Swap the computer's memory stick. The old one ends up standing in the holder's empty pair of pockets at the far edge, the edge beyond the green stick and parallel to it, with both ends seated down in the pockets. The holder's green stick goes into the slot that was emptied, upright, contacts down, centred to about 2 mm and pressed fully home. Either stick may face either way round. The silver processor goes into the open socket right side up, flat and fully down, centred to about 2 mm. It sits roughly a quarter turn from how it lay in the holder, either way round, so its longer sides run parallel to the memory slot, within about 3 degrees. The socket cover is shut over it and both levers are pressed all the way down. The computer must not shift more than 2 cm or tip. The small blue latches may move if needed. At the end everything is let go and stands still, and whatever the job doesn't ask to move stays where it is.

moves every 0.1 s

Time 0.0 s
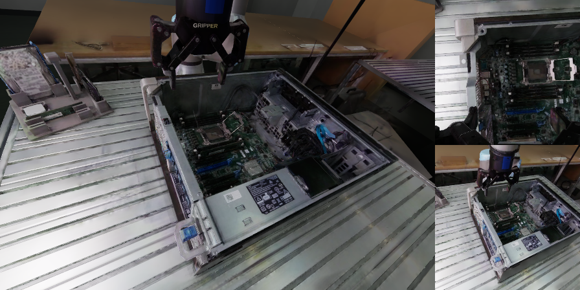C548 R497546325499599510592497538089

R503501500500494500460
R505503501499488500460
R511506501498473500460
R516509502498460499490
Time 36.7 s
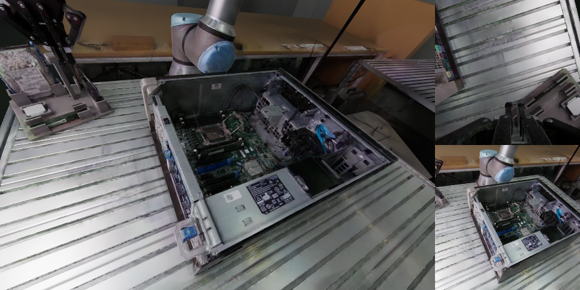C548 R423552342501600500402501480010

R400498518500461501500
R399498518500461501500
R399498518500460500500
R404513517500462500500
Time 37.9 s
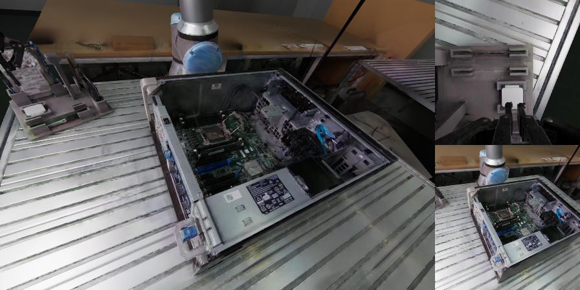C548 R379577349501600500431501427010

R499522500
R499513500
R499507500
R499503500
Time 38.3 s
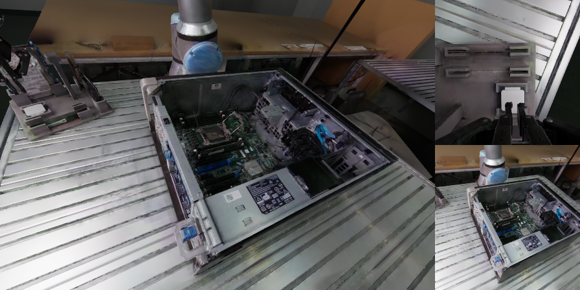C548 R379582349501600500431501427010

hold
hold
hold
hold
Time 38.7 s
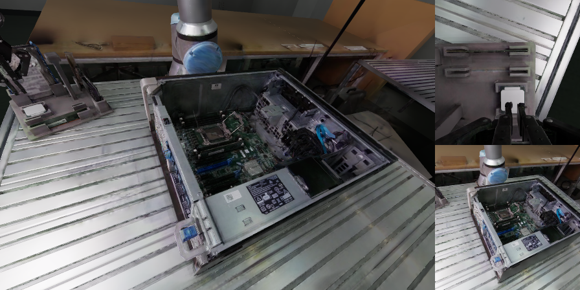C548 R379582349501600500431501427010

R500506500500500501540
R500513500500500501540
R500522500500500500540
R501529500500500500540
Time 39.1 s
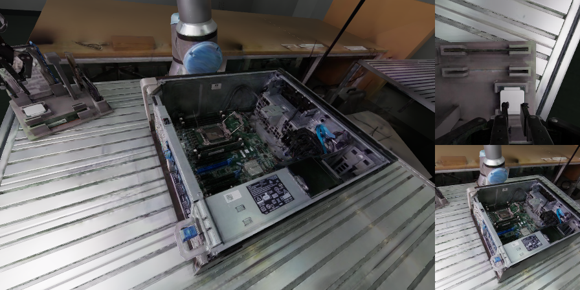C548 R379584349500600500431500427026

R501533500500501500540
R501535499500501500525
R501533499500501500511
R501530499500500500509
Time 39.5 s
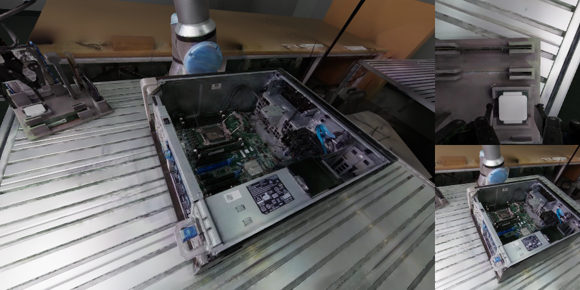C548 R379592349500600500431500428057

R501523500500500500505
R501518500
R501512500
R500507500
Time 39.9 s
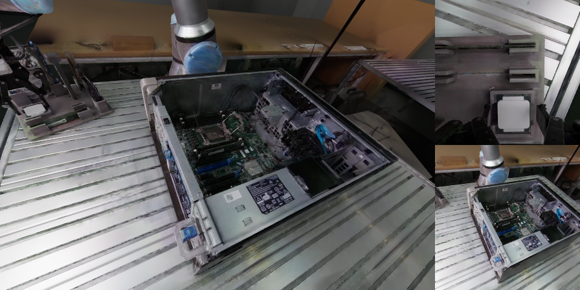C548 R379597349500600500431500428060

R500504500
hold
hold
hold
hold
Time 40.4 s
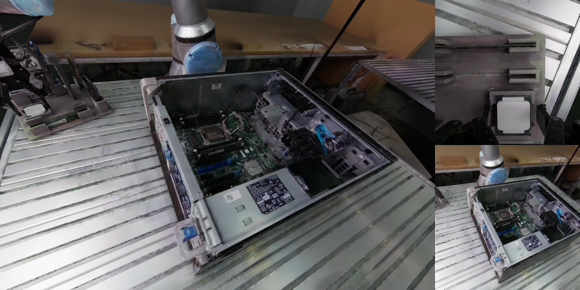C548 R379598349500600500431500428060

R501500500500500500460
R501500500500500500460
R501500500500500500460
hold
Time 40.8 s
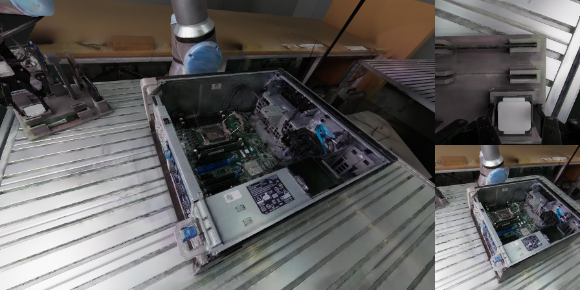C548 R379598349500600500431500428046

R500499500500500500460
R500499500500500500460
R500499500500500500460
R500499500500500500460
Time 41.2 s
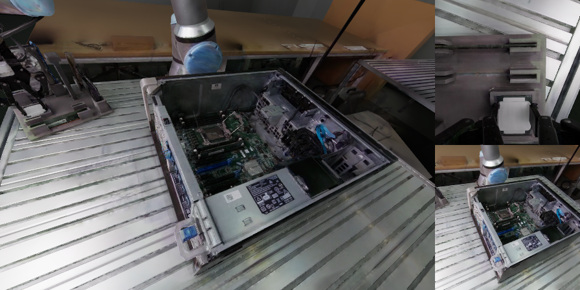C548 R379598349500600501431501428041

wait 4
R500497499
R499494499
R499483499
R499473499
R499452500
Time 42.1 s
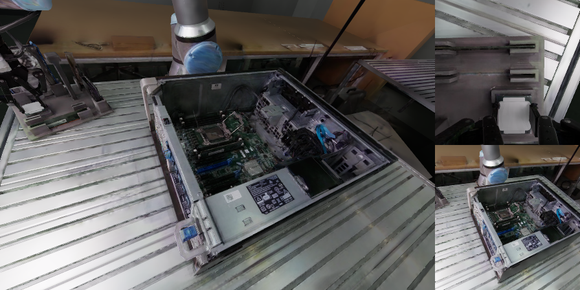C548 R379595349500600501431501427041

R499434500
R499416500
R499402500
R509397500499504500490
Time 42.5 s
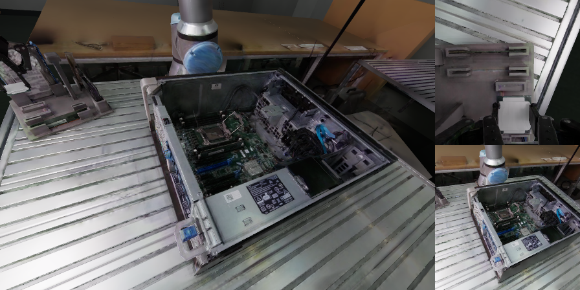C548 R379576349500600501431501427040

R518395500499508500490
R542416499499518500490
R562438498500526500490
R579462497500533500490
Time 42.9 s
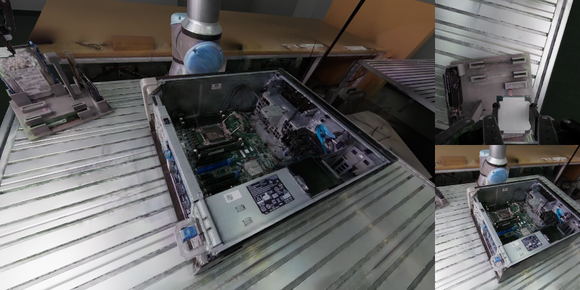C548 R387555349500600500423500437040

R590479497500538500490
R596491497500540500490
R598496497500542500490
R599499497500542500490
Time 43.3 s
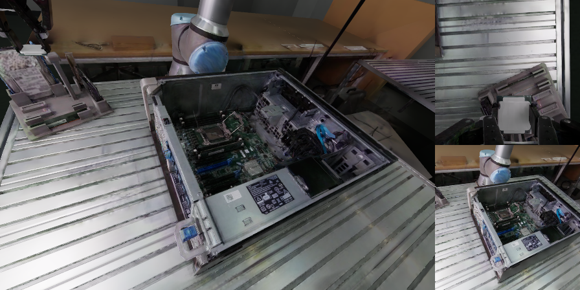C548 R410551348500600500406500465040

R600500497500543500490
R600501497500543500490
R600501497500543500490
R600502497500542500490
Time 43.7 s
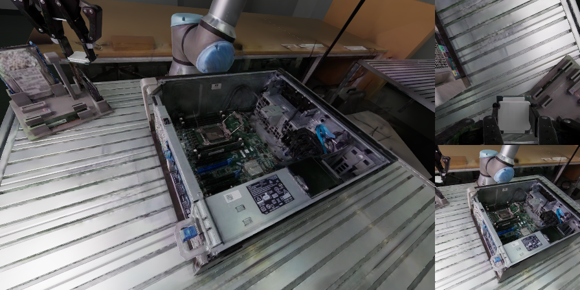C548 R431551347500600500400500495040

R600502498500542500490
R600501498500542500490
R600501498500543500490
R600501498500543500490
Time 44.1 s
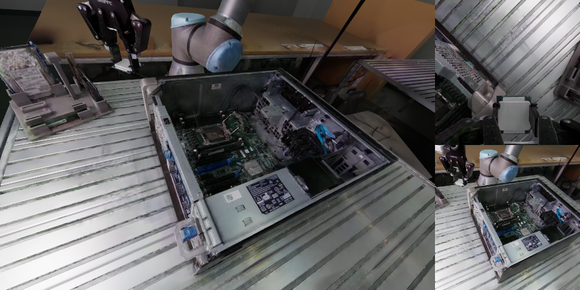C548 R458551346500600500406500534040

R600501498500543500490
R600501498500543500490
R600501498500542500490
R600503498500542500490
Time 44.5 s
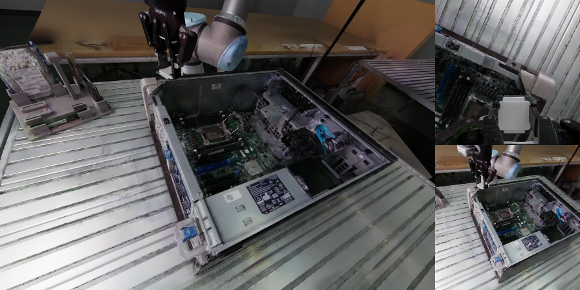C548 R482551345500600500424500565040

R600505498500542500490
R588527498500537500490
R576547498500532500490
R553571499500523500490
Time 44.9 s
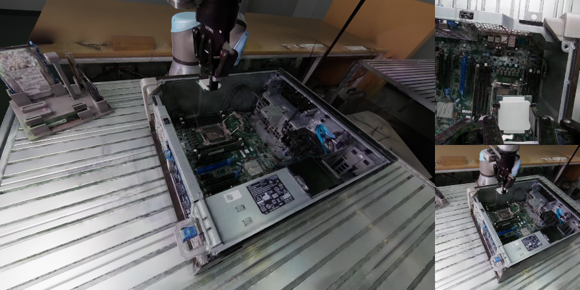C548 R503556345500600499448500585040

R533589501501515500490
R518588502501508500490
R508583502500504500490
R504570502
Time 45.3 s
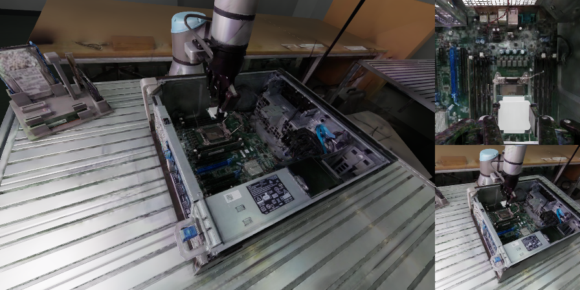C548 R509574345500600500456500590040

R502559502
R501547501
R500539501
R500529501
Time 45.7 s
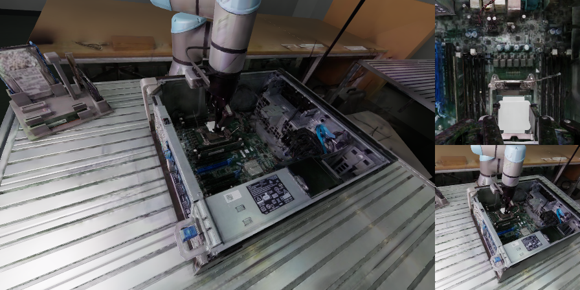C548 R510589345500600499457500590040

R500522501
R500514500
R500509500
R500505500
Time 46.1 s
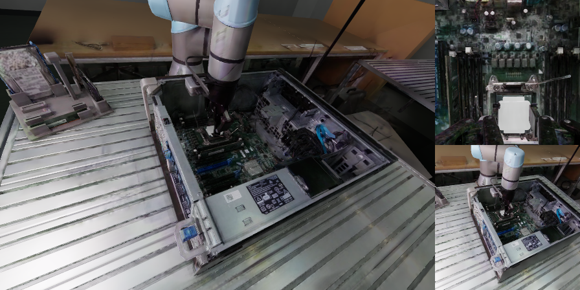C548 R510592345500600499457500590040

R500503500
hold
hold
hold
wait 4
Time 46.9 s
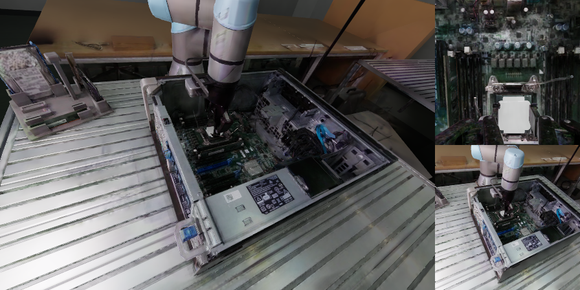C548 R510593345500600500457500590040

R500501500
R500502500
R500503500
R500504500
R500503500
R500503500
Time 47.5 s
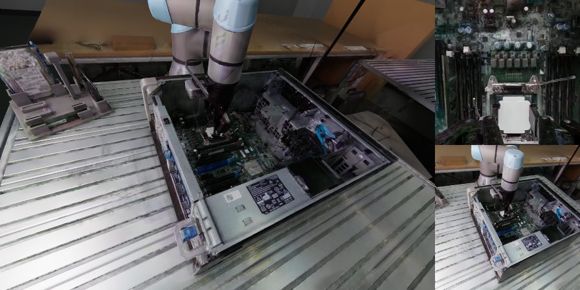C548 R510594345500600500457500590040

R500503500
R500502500
hold
R500501500
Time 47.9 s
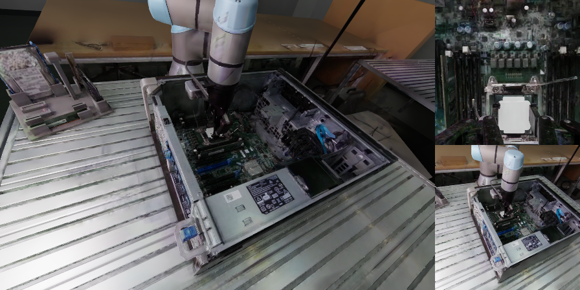C548 R510595345500600500457500590040

hold
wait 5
R500500501501500500514
R499500501501500500505
R499500501501500500505
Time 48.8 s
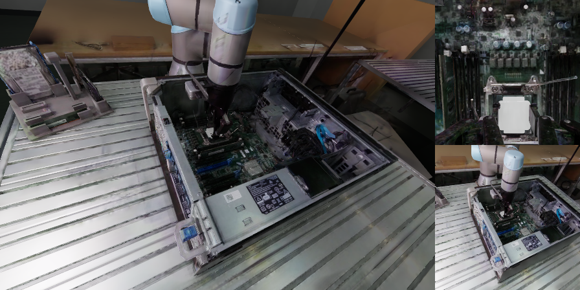C548 R510595345500600500457500590040

R499499500500500500505
R500499500500500500505
R501498498
R500492499
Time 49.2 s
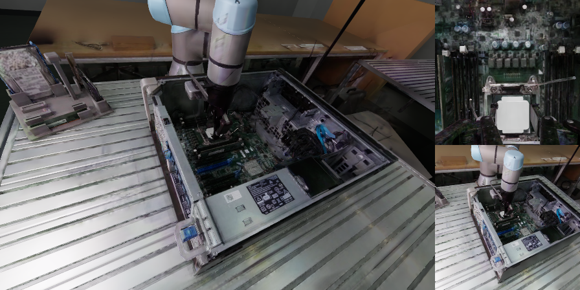C548 R510595345500600501457499590045

R500486499
R501474500
R503465501
R507464503
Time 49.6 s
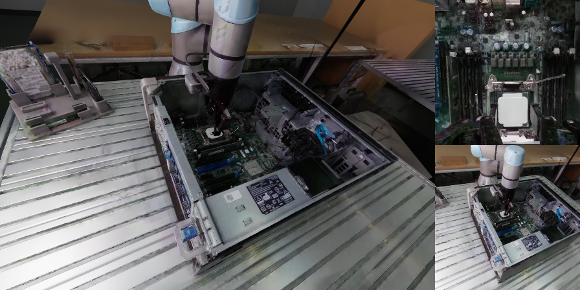C548 R510590345500600500457500590045

R511466505
R512474505
R512480505
R508488504
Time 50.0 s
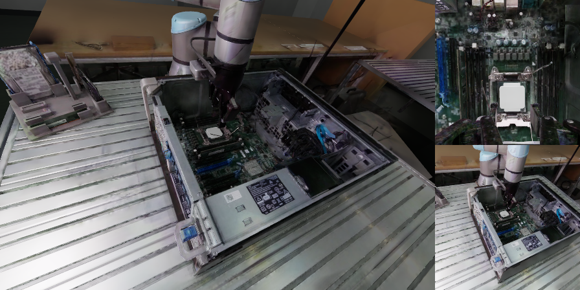C548 R512583346500600500457500590045

R506493502
R503496501
R502498500
hold
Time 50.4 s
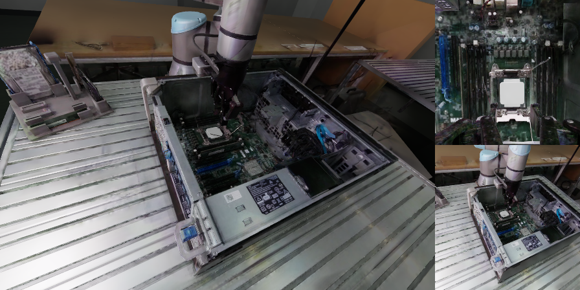C548 R513581347500600500457500590045

hold
hold
R508498504500500500460
R516497508500500500460
R535493517500500500460
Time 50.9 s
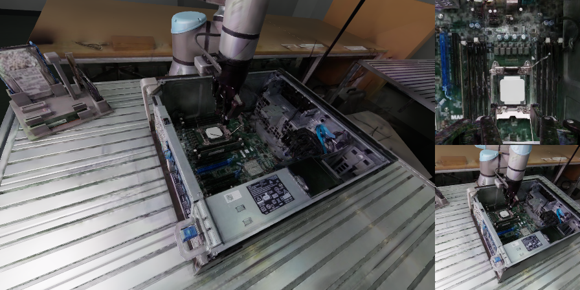C548 R515581348500600500457500590041

R551489525
R563491530500500500463
R571493534500500500478
R554507526500500500493
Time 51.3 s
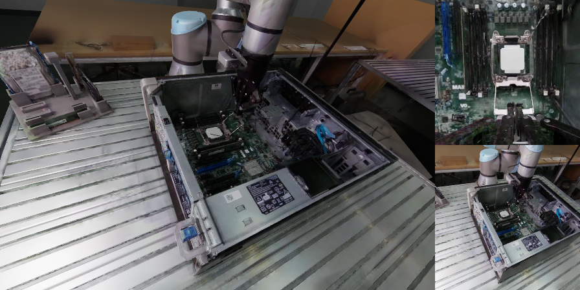C548 R529579354500600500457500590004

R536520518500500500494
R515520508
R500517502
R492509498
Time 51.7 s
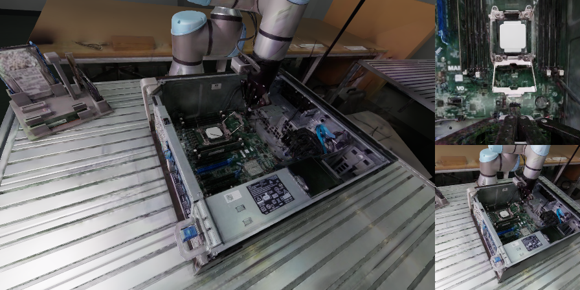C548 R535582357500600500457500590000

R488503496
R482496492
R477490490
R469488486
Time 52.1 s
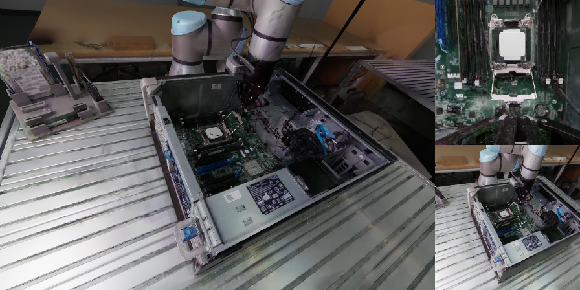C548 R531582355500600500457500590000

R463486483
R457491480
R454496479
R454506479
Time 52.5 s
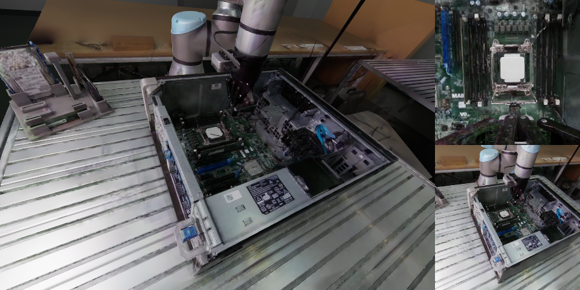C548 R522579351500600500457500590000

R454515479
R459525482
R463534484
R472535488
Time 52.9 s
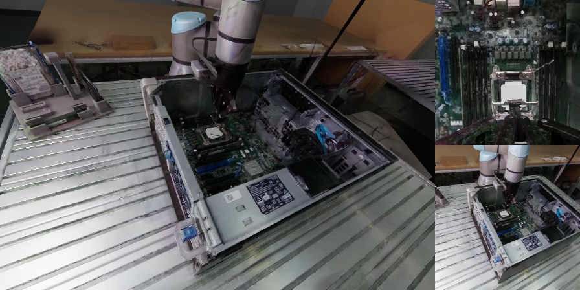C548 R512584346500600500457500590000

R479534492
R486528495
R491522497
R495516499
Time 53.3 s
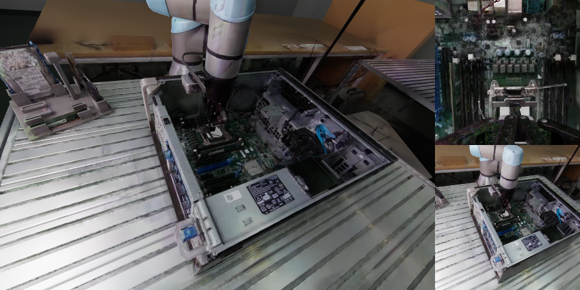C548 R508590344500600500457500590000

R497511500
R498508500
R499506501
R499505501
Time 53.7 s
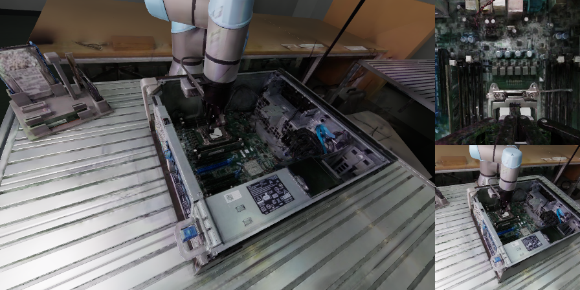C548 R508593344500600500457500590000

R499504501
R499503501
R499502501
R499502501
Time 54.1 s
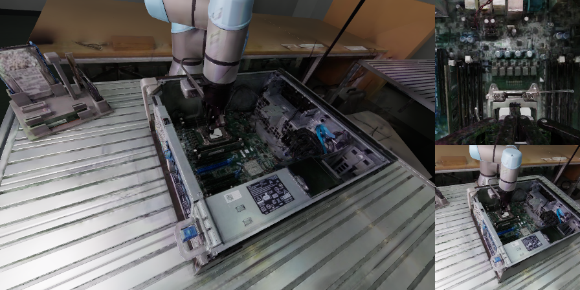C548 R507593344500600500457500590000

hold
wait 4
R500491500
R500482500500499500500
R495476498500484500500
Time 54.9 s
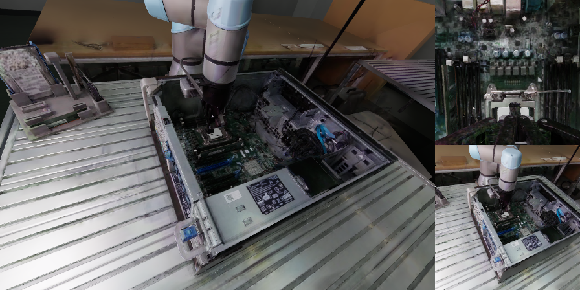C548 R507593344500600500456500590000

R489471494500470500500
R483474492500453500500
R478477490500440500500
R475481489500432500500
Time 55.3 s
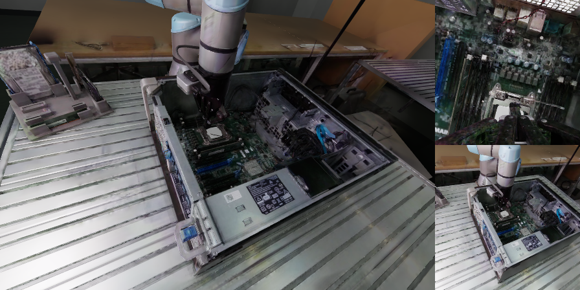C548 R504587343500600501429500570000

R474483488500428500500
R473484488499426500500
R473484488499425500500
R472485489499425500500
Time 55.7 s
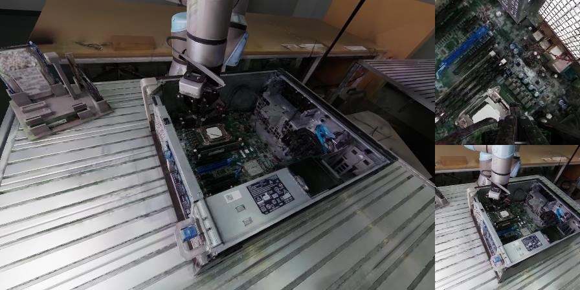C548 R498583340500600500401500517000

R472485491500426500500
R474488506500441500500
R475490520500456500500
R484493526500473500500
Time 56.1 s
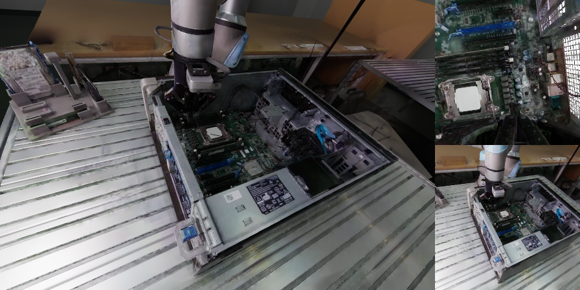C548 R492581339500600500405500469000

R493496528500485500500
R502497523500493500500
R508498517500497500500
R513498513
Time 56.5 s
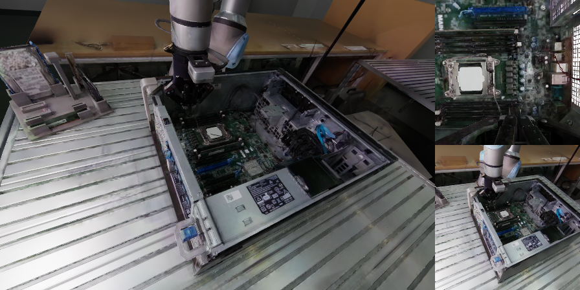C548 R490580346500600501410501457000

R517498511
R526500514
R533501517
R538508519
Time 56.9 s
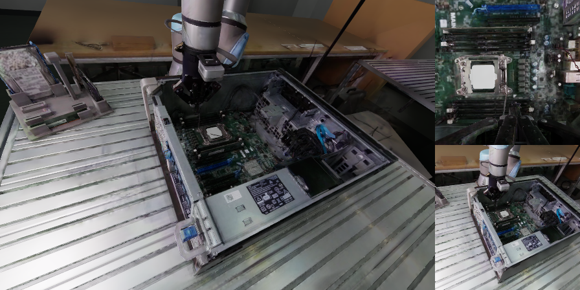C548 R496580349500600501410501457000

R541515520
R538524518
R535531516
R527533513
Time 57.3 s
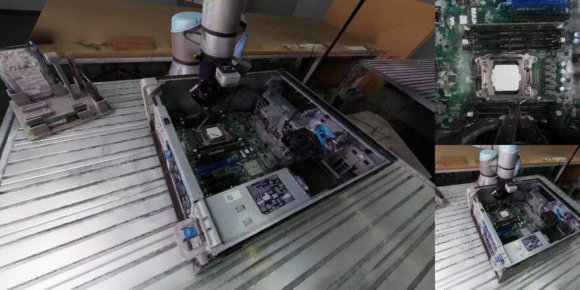C548 R504584353500600501410501457000

R520532510
R513526507
R509520504
R505513502
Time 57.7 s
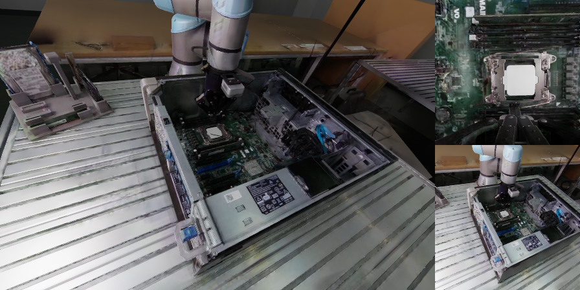C548 R509592355500600501410501457000

R503509501
R502506500
R501504500
R501502500
